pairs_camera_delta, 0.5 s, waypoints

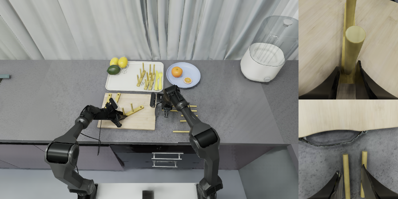R 93 37 1038, -3 32 95, 10 -94 32, 24. L -146 92 1036, 60 11 79, 51 71 -48, 18. Camera 942, -3 -56 -83

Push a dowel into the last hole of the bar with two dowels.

R: position x=+10 y=+5 z=+4 rotation rx=-3.9 ry=+1.6 rz=-1.7 grip=-1 | L: position x=+0 y=+0 z=+0 rotation rx=-0.2 ry=+0.5 rz=+0.8 grip=-18
